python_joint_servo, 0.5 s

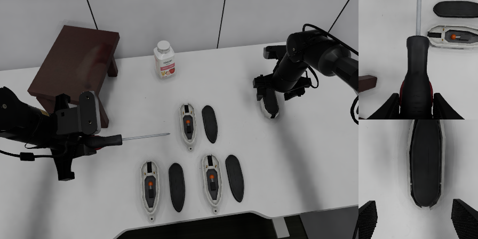R joints 3 121 -91 -3 58 11, 443 -285 88, 14 -2 -99, -11 -99 1, 72. L joints -12 81 -62 -18 60 84, 291 189 199, 21 -33 -92, -98 -7 -19, 32. Camera 29 29 693, 52 -6 -86, -11 -99 0
right.servo_j([0.055, 2.104, -1.587, -0.044, 1.020, 0.196])
right.gripper.move(0.072)
left.servo_j([-0.209, 1.406, -1.088, -0.316, 1.046, 1.465])
left.gripper.move(0.032)

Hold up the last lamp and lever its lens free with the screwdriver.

right.servo_j([0.021, 2.166, -1.680, -0.029, 1.043, 0.139])
left.gripper.move(0.018)
